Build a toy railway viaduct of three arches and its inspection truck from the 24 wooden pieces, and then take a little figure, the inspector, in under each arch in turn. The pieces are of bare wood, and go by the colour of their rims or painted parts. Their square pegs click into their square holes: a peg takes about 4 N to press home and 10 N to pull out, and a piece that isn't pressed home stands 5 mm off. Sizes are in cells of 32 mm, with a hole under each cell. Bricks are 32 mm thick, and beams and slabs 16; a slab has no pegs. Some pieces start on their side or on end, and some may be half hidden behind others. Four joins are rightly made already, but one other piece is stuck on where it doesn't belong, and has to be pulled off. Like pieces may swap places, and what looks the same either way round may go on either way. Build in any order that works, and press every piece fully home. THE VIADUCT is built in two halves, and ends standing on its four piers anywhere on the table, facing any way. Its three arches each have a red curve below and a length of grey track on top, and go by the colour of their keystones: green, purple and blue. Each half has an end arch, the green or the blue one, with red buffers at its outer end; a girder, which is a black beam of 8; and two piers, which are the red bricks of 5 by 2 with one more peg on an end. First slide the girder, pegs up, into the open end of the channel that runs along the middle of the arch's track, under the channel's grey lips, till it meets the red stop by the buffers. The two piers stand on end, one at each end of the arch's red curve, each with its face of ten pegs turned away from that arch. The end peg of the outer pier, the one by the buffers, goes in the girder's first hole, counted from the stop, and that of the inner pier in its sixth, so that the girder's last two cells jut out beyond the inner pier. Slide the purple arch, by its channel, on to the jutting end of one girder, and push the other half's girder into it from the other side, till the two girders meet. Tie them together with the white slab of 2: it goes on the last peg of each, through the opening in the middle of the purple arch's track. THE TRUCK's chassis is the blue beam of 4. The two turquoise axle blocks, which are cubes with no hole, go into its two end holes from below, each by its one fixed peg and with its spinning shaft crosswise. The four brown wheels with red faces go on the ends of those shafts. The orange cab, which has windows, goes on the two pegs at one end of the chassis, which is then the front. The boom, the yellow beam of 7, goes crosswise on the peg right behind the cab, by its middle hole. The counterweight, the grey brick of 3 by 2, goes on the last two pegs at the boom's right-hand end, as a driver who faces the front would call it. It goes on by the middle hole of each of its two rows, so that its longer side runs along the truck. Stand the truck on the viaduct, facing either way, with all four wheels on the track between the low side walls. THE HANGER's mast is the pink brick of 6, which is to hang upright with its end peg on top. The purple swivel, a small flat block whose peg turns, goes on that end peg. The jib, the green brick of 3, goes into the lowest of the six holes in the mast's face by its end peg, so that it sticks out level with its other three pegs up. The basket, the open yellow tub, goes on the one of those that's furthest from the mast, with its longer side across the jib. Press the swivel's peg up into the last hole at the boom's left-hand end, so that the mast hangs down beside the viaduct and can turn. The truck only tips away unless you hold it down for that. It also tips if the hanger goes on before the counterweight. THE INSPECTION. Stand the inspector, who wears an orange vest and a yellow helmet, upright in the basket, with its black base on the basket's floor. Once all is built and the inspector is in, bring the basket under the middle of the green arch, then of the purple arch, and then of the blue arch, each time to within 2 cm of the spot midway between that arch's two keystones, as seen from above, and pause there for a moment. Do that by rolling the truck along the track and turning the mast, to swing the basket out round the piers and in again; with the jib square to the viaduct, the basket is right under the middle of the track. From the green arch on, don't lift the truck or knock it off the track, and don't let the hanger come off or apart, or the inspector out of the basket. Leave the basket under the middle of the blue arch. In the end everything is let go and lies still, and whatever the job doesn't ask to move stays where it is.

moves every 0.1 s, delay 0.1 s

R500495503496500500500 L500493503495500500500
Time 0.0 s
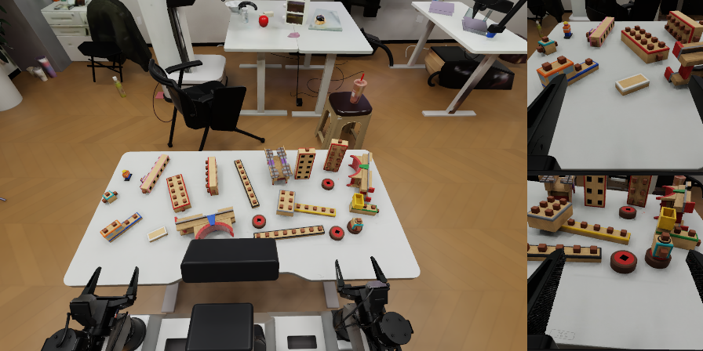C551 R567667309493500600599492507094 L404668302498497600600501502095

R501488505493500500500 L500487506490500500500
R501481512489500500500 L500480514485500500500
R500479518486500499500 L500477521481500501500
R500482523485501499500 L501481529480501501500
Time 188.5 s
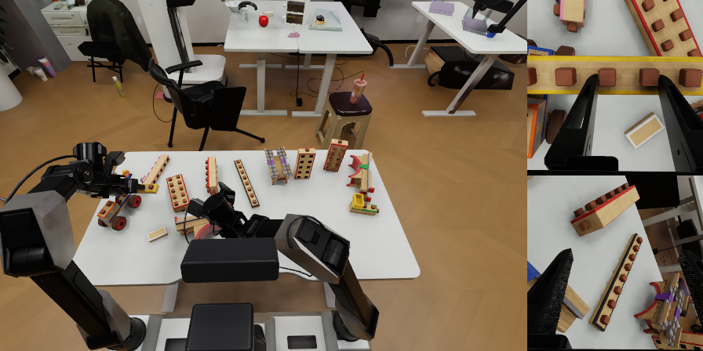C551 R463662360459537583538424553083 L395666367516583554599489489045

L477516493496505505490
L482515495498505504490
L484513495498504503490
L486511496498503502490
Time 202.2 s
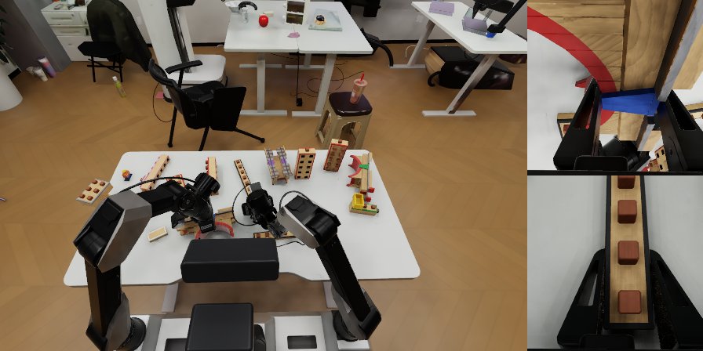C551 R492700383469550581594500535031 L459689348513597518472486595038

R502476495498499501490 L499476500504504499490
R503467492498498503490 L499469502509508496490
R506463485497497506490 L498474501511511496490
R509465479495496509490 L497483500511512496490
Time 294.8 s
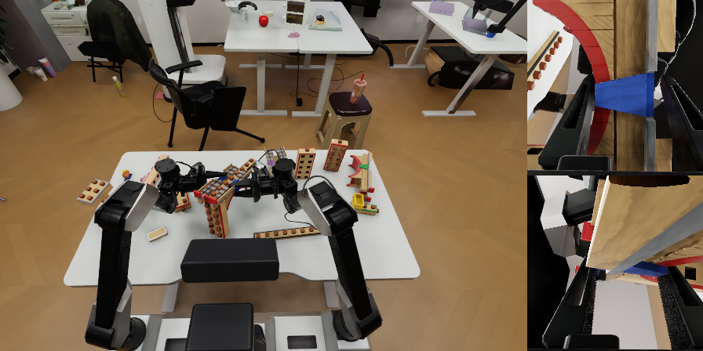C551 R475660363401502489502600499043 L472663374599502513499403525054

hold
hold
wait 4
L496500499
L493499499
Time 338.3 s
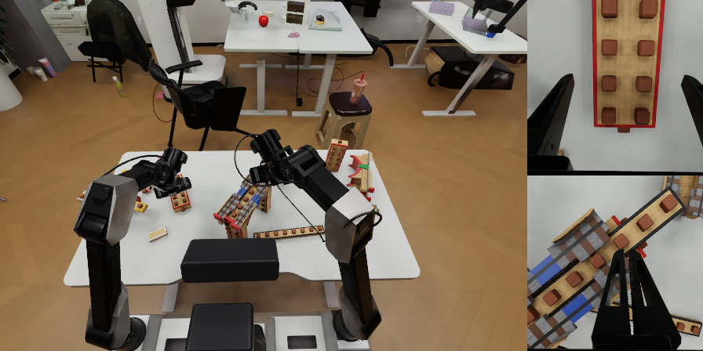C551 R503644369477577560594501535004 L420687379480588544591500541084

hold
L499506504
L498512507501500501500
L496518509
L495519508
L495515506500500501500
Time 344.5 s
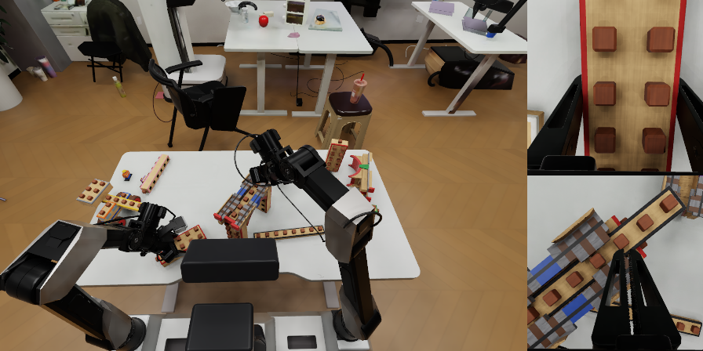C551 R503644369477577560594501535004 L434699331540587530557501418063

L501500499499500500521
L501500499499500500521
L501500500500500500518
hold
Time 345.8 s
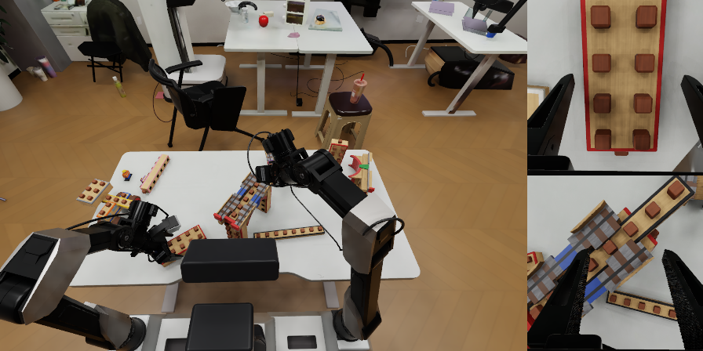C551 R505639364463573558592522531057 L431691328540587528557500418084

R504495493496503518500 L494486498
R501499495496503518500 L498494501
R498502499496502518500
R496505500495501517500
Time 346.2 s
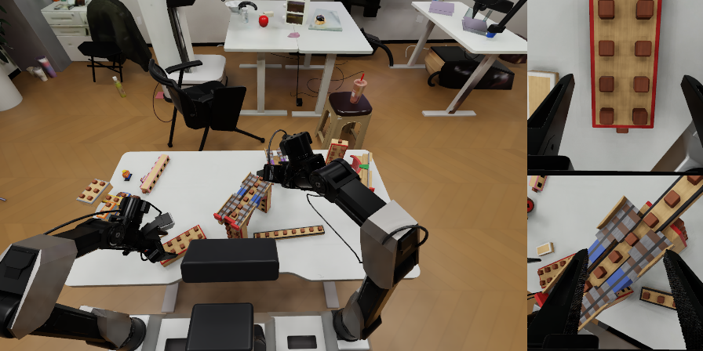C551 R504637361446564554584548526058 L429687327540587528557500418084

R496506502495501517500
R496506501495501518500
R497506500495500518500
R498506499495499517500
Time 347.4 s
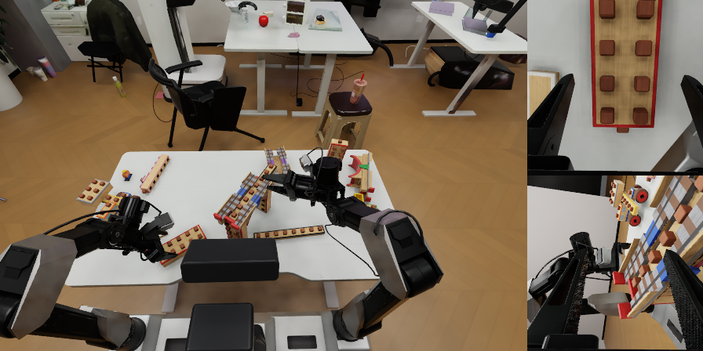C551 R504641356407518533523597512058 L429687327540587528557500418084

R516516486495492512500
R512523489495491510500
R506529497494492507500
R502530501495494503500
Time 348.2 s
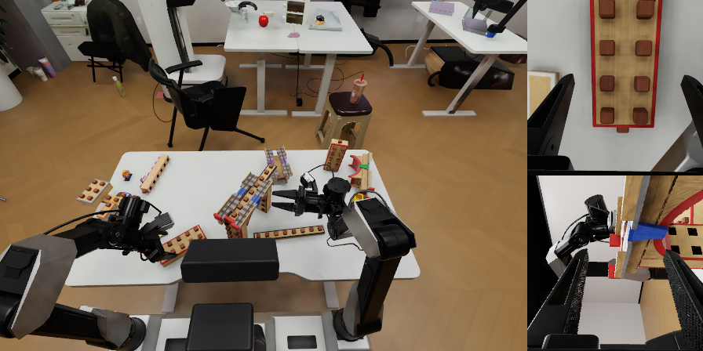C551 R509654350401501512501600503058 L429687327540587528557500418084

R496509501499498501500
R495508500
R495508500498498500500
R495507500
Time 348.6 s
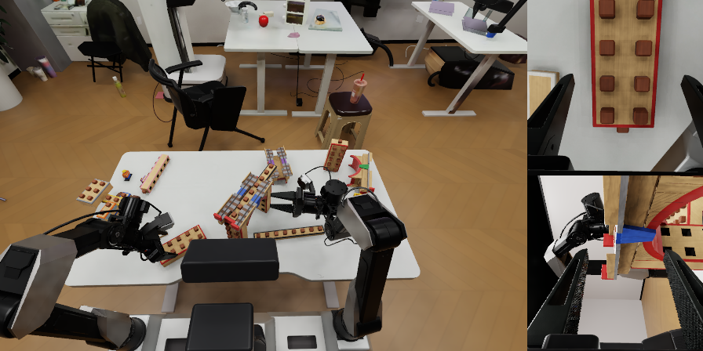C551 R508657351401500510500600502058 L429687327540587528557500418084

R495506501499498501500
R497504500
R499503500
hold
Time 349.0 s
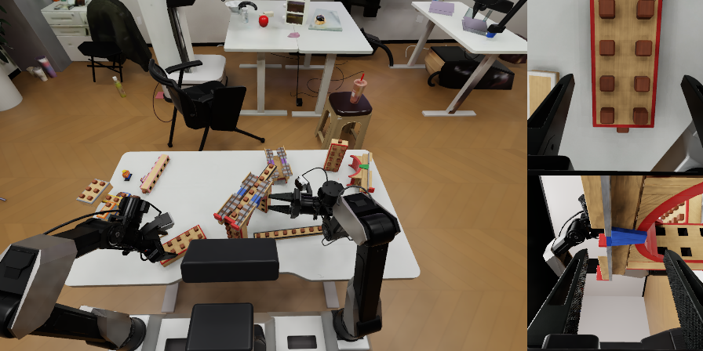C551 R507659351400499508500600501058 L429687327540587528557500418084

hold
hold
R494500500
R488501501
R482501501
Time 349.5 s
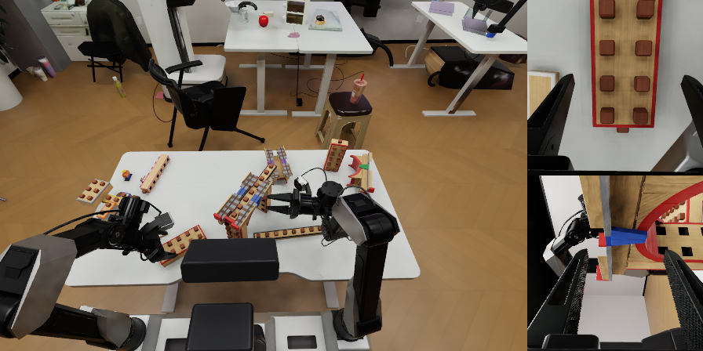C551 R505659350400500508500600500058 L429687327540587528557500418084

R481501502
R483500501
R487500502
R489500502
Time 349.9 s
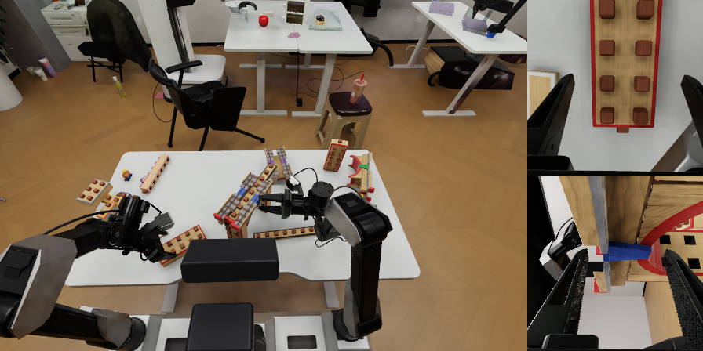C551 R499659350400499508499600501058 L429687327540587528557500418084

R490500502
R491500502
R494500502
R494500502
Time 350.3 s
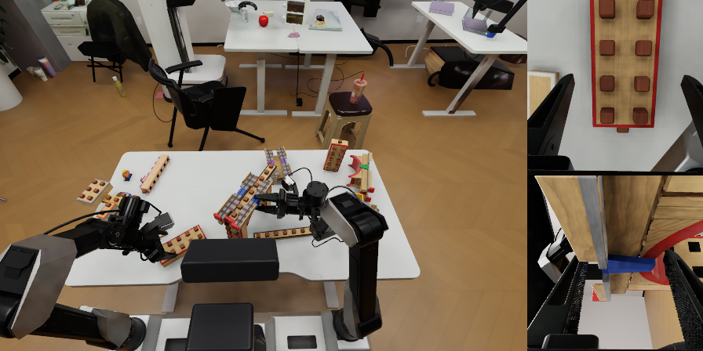C551 R495659350400499508499600501058 L429687327540587528557500418084

R493500502
R493500502
R496501502499500500460
R499500502499500500460
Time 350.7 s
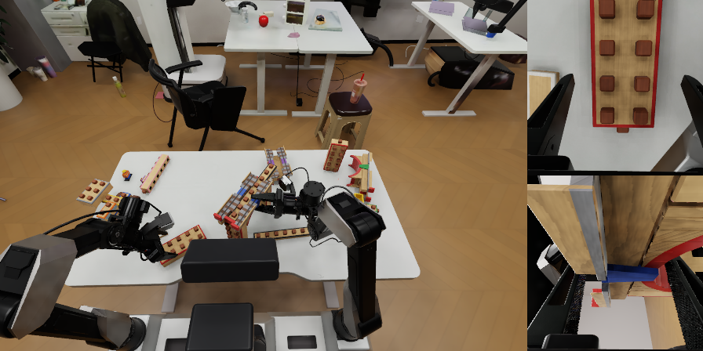C551 R493659351400499508499600501052 L429687327540587528557500418084

R500500501500500500460
R500500501500501500463
R500500502500501500463
R500500502500500500463
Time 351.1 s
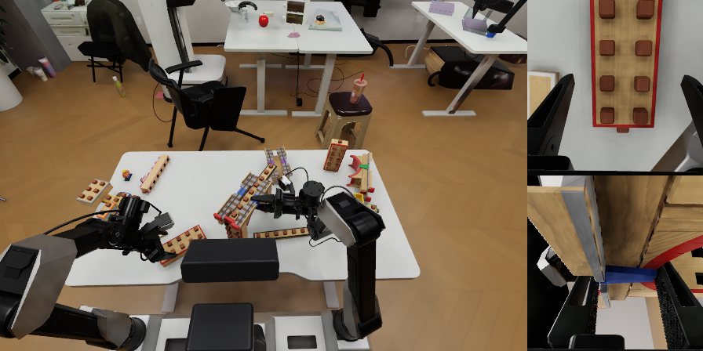C551 R493660351400499507499600500039 L429687327540587528557500418084

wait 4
R500491500
R500482500
R491473507500504501490
R483464512503506502490
R475463515506507503490
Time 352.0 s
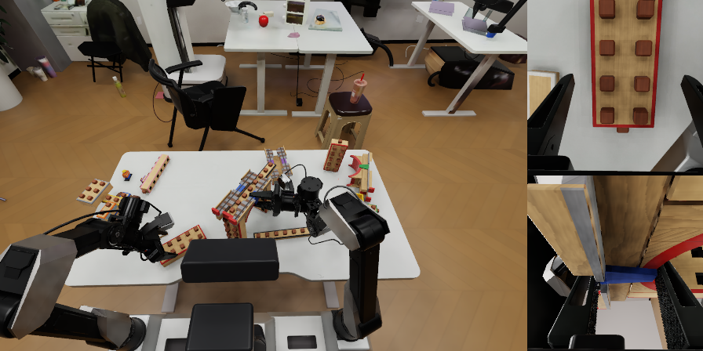C551 R491658354401503512502600493039 L429687327540587528557500418084

R471464515508507504490
R474469512508506504490
R473475511507507503490
R470477513506509503490
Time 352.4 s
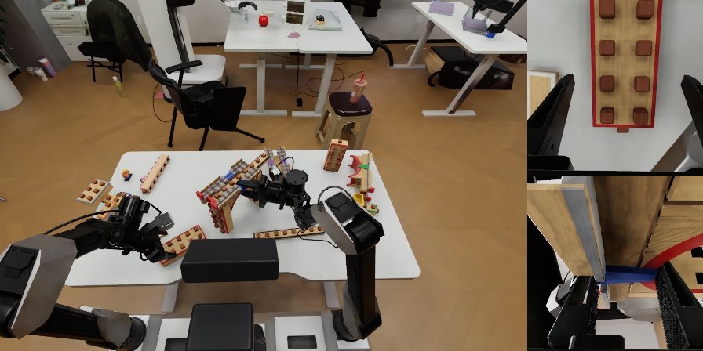C551 R481652361403503524502600494039 L429687327540587528557500418084

R472476510506507504490
R469475508507507504490
R466475509507510504490
R470474506507508504490
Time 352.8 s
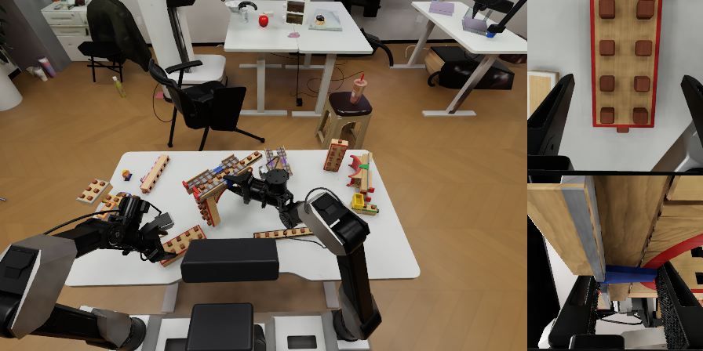C551 R469653367408505539503600493039 L429687327540587528557500418084

R468474501508507504490
R465472502508510505490
R468471500508509505490
R466473494507509505490
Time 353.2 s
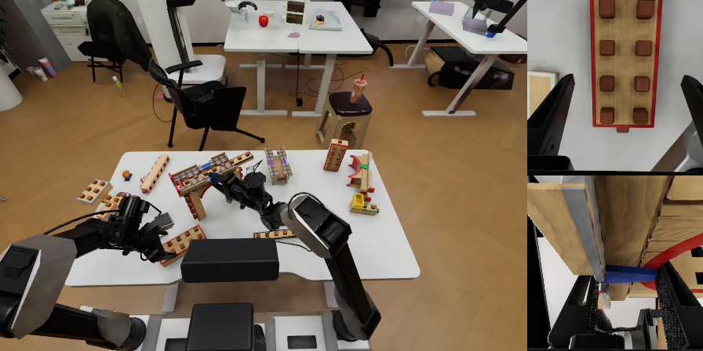C551 R457654370415506553504600494039 L429687327540587528557500418084

R466474493507511505490
R469473491507509506490
R473477488506506506490
R480479489505506506490
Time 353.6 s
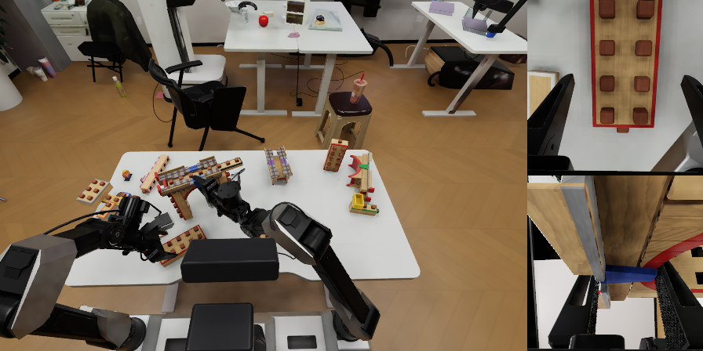C551 R445656368424507565505600495039 L429687327540587528557500418084

R485479491505506506490
R488478492505504506490
R489476493505503507490
R493475494505501506490
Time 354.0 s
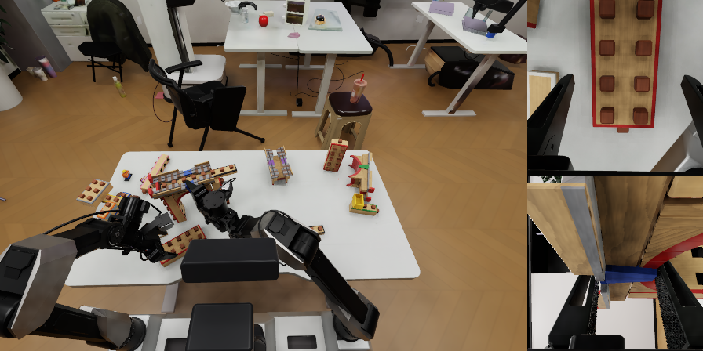C551 R440658366431507572505600496039 L429687327540587528557500418084

R496478495504500506490
R498481497504500506490
R497483497504500506490
R497485496504500505490
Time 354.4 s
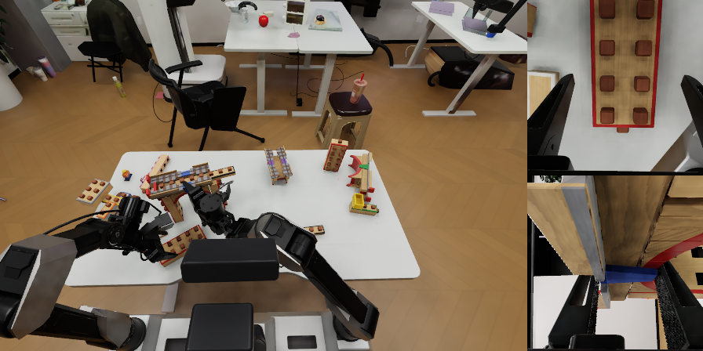C551 R439659365432505573504600497039 L429687327540587528557500418084

R498487496504500504490
R498487496503500504490
R499487496503500503490
R499486497503499503490
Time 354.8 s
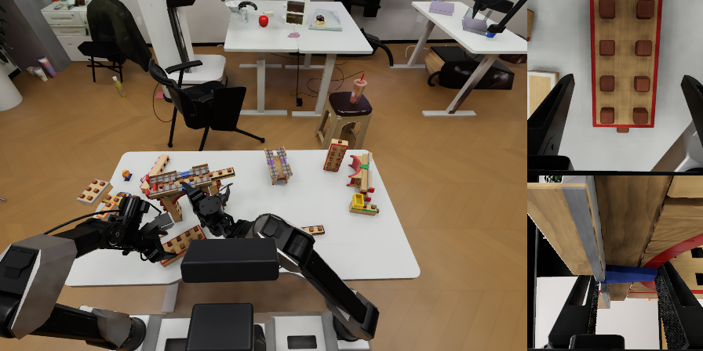C551 R438659364433503574502600498039 L429687327540587528557500418084

R499486497502499503490
R499486498502499503490
R499486498503499503490
R499487498502499503490
R500487498502500503490
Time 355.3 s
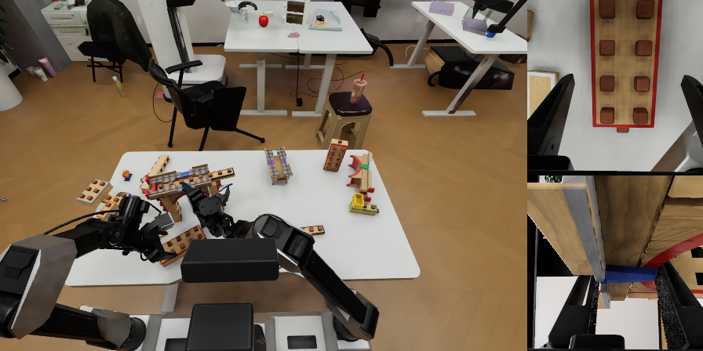C551 R438659364432503574502600498039 L429687327540587528557500418084

R501488499502500503490
R501488500502500503490
R501490501
R501493501
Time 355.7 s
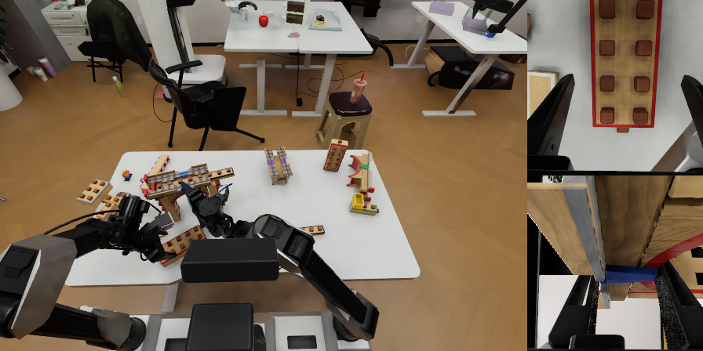C551 R438657364432501573501600499039 L429687327540587528557500418084

R501496500
R501497501
hold
hold
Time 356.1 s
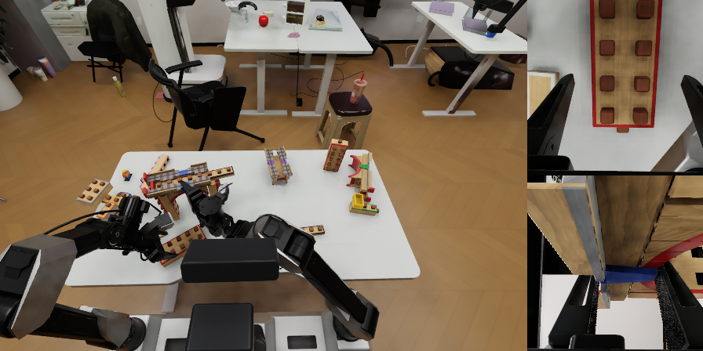C551 R438656364432500573500600500039 L429687327540587528557500418084

hold
R500503500
R499506499
R499509499499500499490
R500513500
R500512500
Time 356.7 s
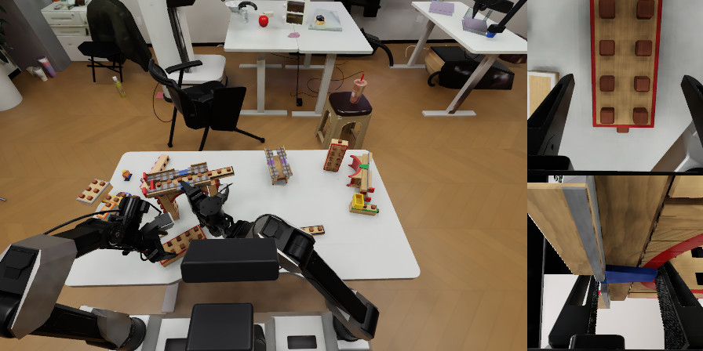C551 R438656364432499573499600500039 L429687327540587528557500418084

R500511500
R500509500
R500508500
R500508500
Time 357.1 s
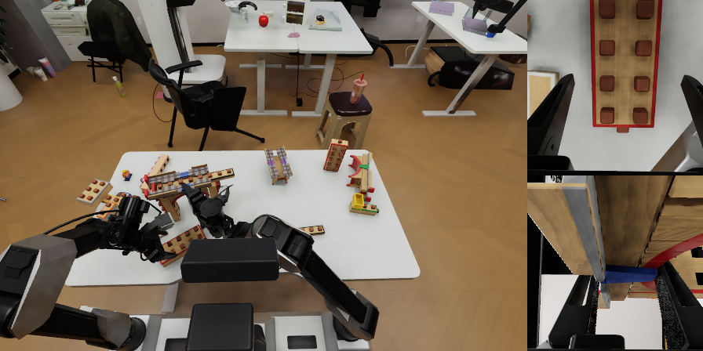C551 R438659364432500573500600500039 L429687327540587528557500418084

R500507500
R500506500
R500505500
R500504500
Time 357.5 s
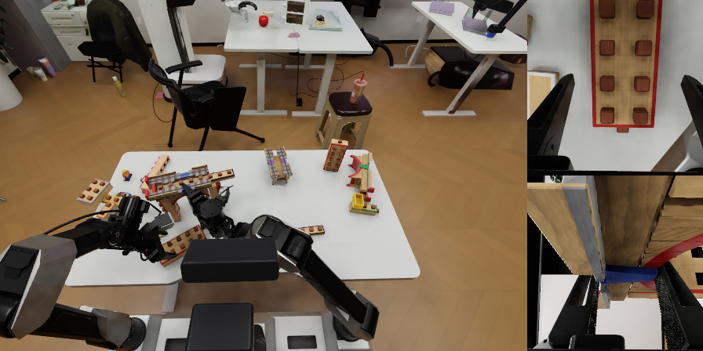C551 R438659364432500573500600500039 L429687327540587528557500418084

R500505500
R500504500
R500504499
R500504500
R500503500
R499503500
R499503500
R500503500
R500503500
R500503500
R500502500
R500503500
R500502500
R500502500
R500502500
R500502500
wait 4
R500502500500500500521
R500501500500500500521
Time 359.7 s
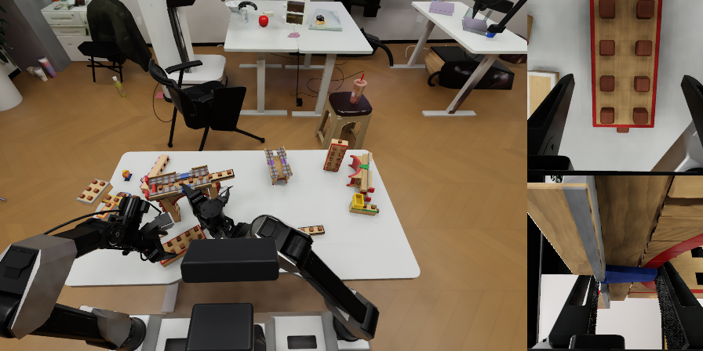C551 R438660363432500573500600500040 L429687327540587528557500418084

R500502500500500499518
R500508500
R500509500
R500506500
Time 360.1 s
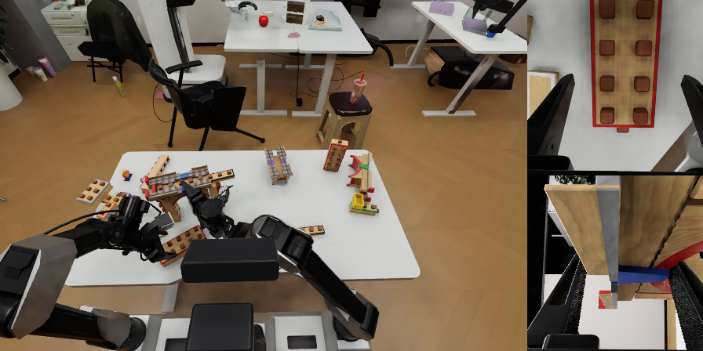C551 R438658363432498573498600501058 L429687327540587528557500418084

R499504500
R505503494
R510502487
R519500481
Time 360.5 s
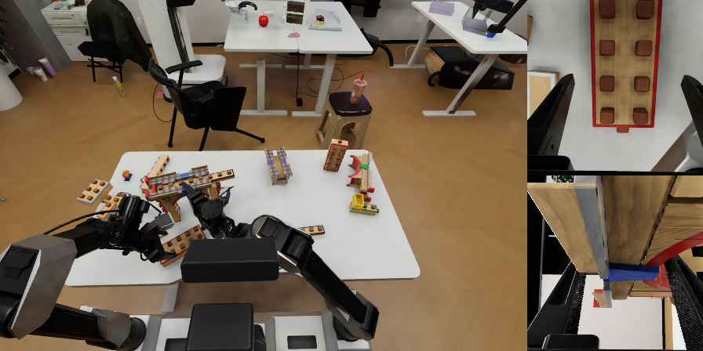C551 R439660362432500573500600500058 L429687327540587528557500418084

R525497477500499498500
R532498487500499492535
R537499497500499488535
R534498503499500489521
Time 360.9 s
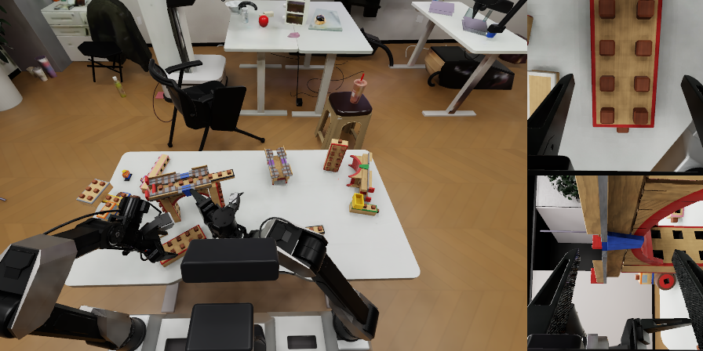C551 R449660356431505572507600500080 L429687327540587528557500418084

R535500507499500487500
R536502507500499485500
R531501507500500489500
R531500510500500488500
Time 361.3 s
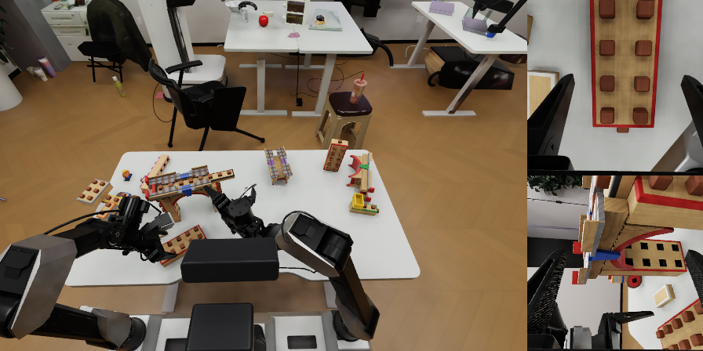C551 R462660358432517571525597501092 L429687327540587528557500418084

R533502512500498483500
R525500511500500489500
R524497513501500490500
R526500514501498484500
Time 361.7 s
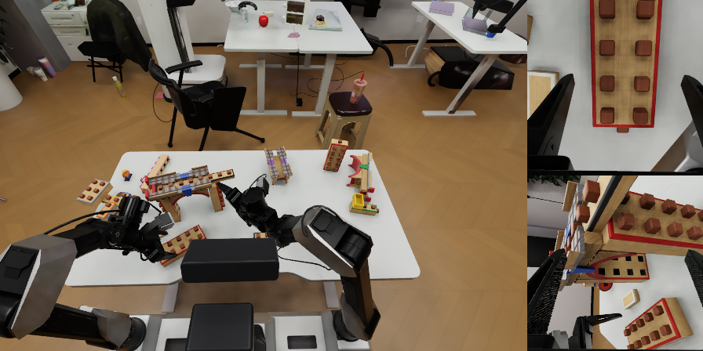C551 R472662362435529570543590502092 L429687327540587528557500418084

R535498521501499482500
R535493523502499483500
R534495522501499483500
R533497521501499483500
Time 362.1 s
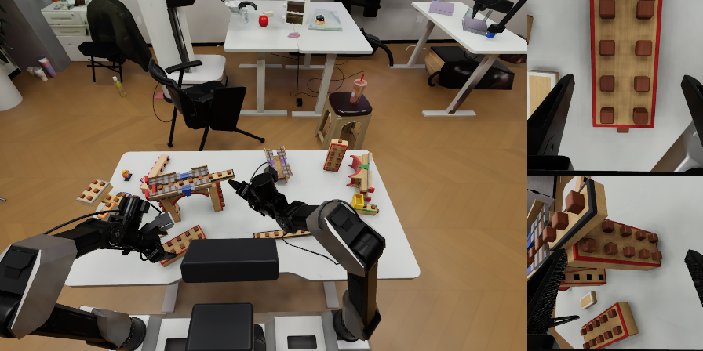C551 R484664369442544568566575507092 L429687327540587528557500418084

R533496522501499483500
R533497522501499482500
R532497522501499482500
R532500522501500482500
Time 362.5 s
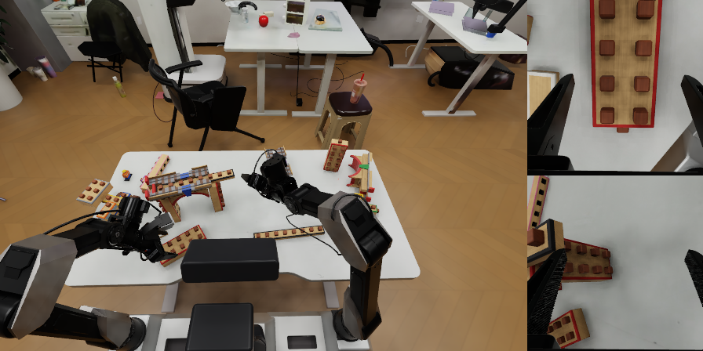C551 R496663377453557568583555511092 L429687327540587528557500418084

R532502525501500482500
R531503526501499482500
R519501518500500490500
R516504519500500491500
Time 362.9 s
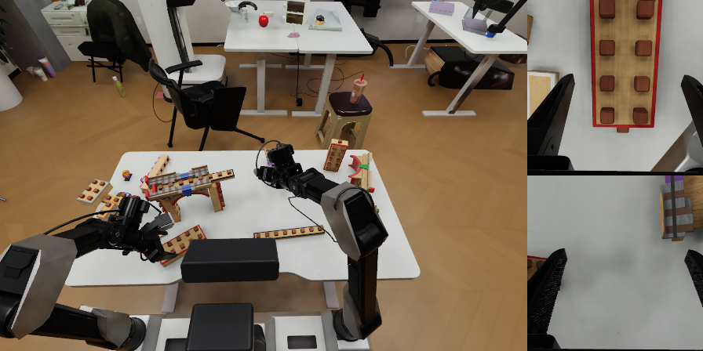C551 R507664387467565569593533514092 L429687327540587528557500418084

R519507525501499487500
R518508523501500489500
R516511523500500490500
R514511522500499490500
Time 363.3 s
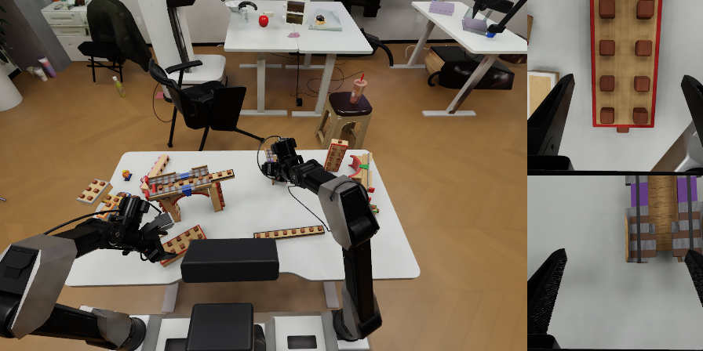C551 R513667395477568569597518516092 L429687327540587528557500418084

R512510522501500492500
R512509518501500493500
R508505512500500495500
R505505510500501497500
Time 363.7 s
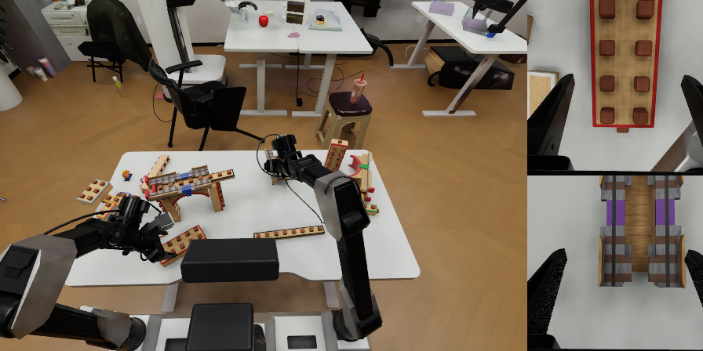C551 R517671402483570570598506517092 L429687327540587528557500418084

R504505510
R504506509500500498500
R504505508
R504504507501500498500
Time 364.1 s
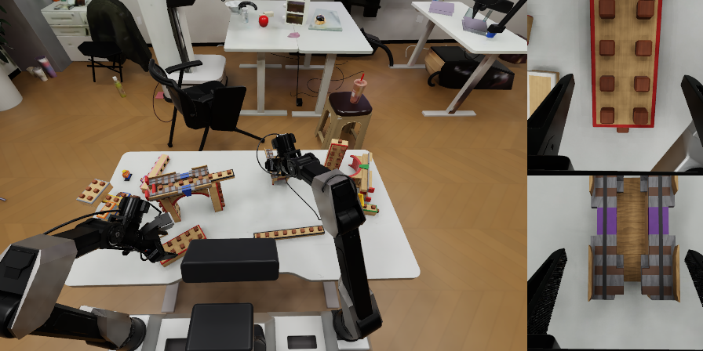C551 R518673405486570570599503517092 L429687327540587528557500418084

R504504507
R504504507500500498500
R503503505
R502501503
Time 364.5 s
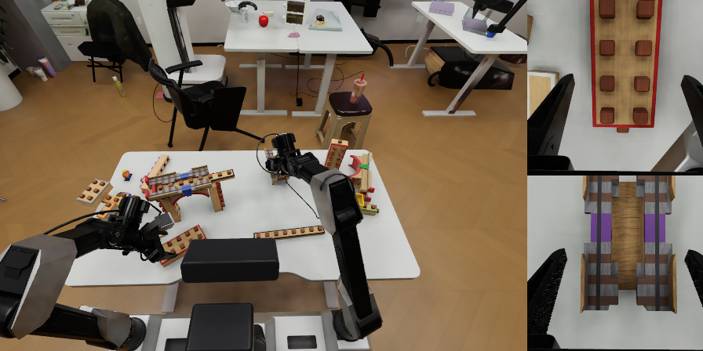C551 R518675407487570570598501517092 L429687327540587528557500418084

R502499501
R502499501
R502499501
R502499501
hold
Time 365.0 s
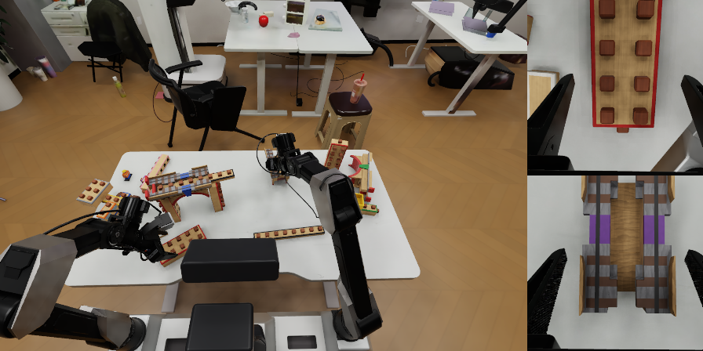C551 R519675408487570570598501517092 L429687327540587528557500418084

hold
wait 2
R500505504
R499509508
R499515512
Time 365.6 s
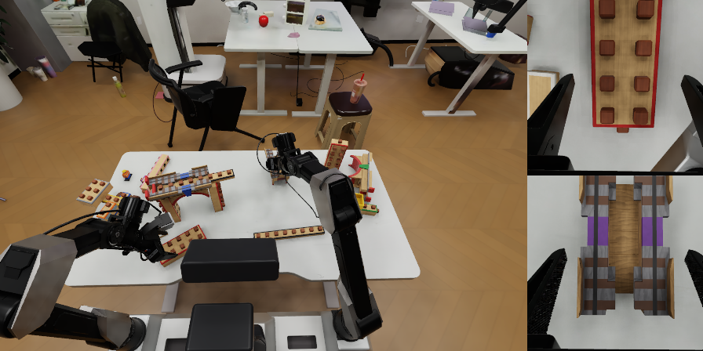C551 R519676409487570570599500517092 L429687327540587528557500418084

R498515513
R499512511
R499509509
R498507508
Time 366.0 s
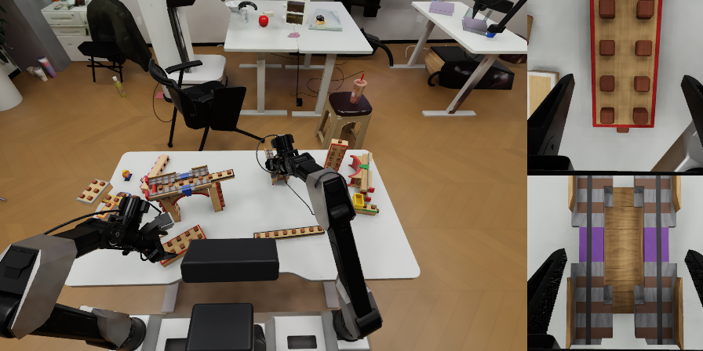C551 R519681413488571570599500517092 L429687327540587528557500418084

R498506507
R498506506
R499504505
R499503505
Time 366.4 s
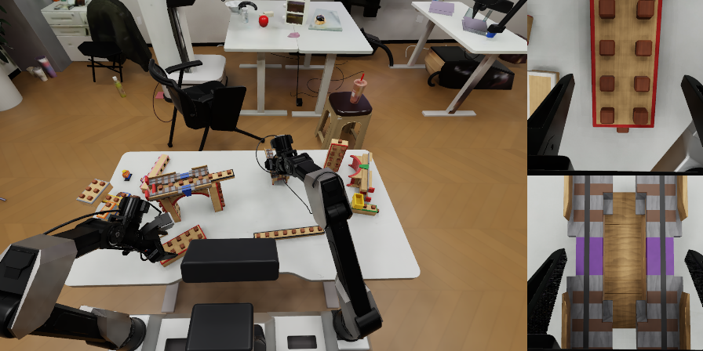C551 R518684415488571570599500517092 L429687327540587528557500418084

R498504505
R498504505
R499503503500499500460
R499500501500499500460
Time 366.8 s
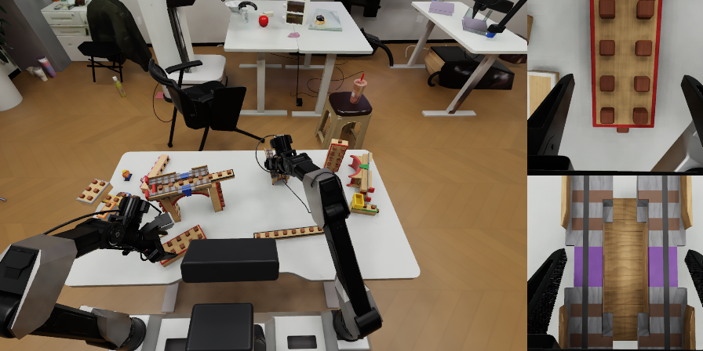C551 R518685417488570570599500517089 L429687327540587528557500418084

R500499500500500500460
R500499500500500500460
R500499500500500500460
hold
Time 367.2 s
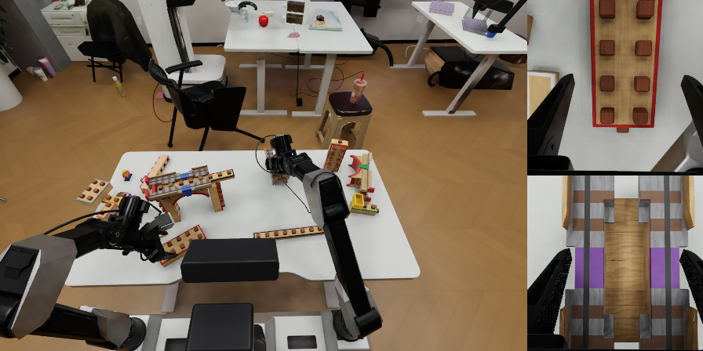C551 R518685417488570570598500517085 L429687327540587528557500418084

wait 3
R500500500500500500514
R499500500500500500510
R499500500500500500508
hold
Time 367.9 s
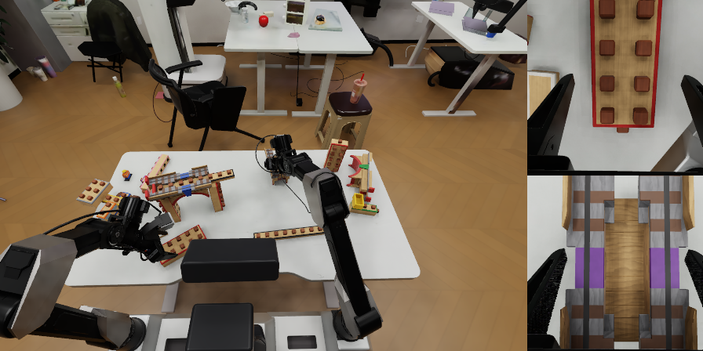C551 R518685417488570570598500517093 L429687327540587528557500418084

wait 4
R500497497
R500494494
R500493493
R500492493
R500497497
